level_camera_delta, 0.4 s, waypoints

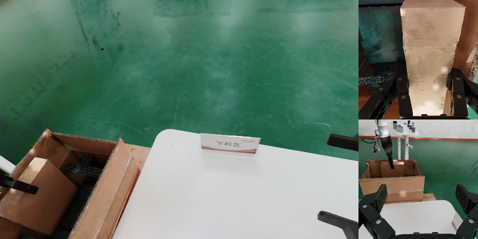R 144 259 118, -88 14 45, 44 -8 89, 97. L -518 560 250, 0 98 17, -96 -4 26, 45. Camera 724, -9 76 64, 99 11 0

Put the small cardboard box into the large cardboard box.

L499516501500500500455
